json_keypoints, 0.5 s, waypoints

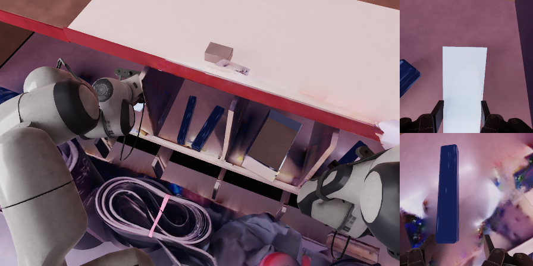R 568 -263 72, 43 -12 -89, -51 -85 -13, 67. L 675 524 36, 55 3 -84, 8 -100 1, 52. Camera 43 58 1047, 48 16 -86, 33 -95 0
{"right": {"points": [516.7, -248.8, 179.5, 590.8, -226.1, 78.0, 546.1, -300.3, 66.4]}, "left": {"points": [609.0, 520.2, 136.4, 677.8, 488.5, 36.7, 671.9, 560.1, 35.7]}}

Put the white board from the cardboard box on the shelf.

{"right": {"points": [543.6, -236.2, 140.6, 621.7, -216.7, 41.4, 578.3, -292.1, 31.1]}, "left": {"points": [614.9, 522.8, 116.9, 684.7, 481.7, 17.6, 676.9, 571.2, 15.8]}}
